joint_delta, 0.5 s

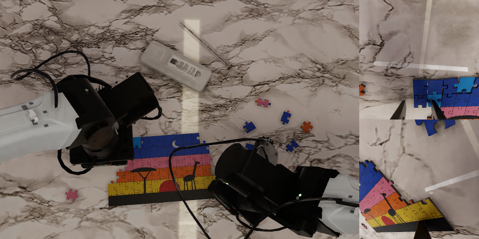R joints 65 95 42 -8 -1 100, 153 -83 17, 20 44 -88, -54 -70 -47, 0. L joints -54 114 75 -51 1 -59, 211 111 16, 0 -2 -100, 10 -99 2, 30. Camera -2 -4 859, 32 -1 -95, 2 -100 2

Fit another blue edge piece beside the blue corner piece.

R496505501481515505500 L502478550432505502498
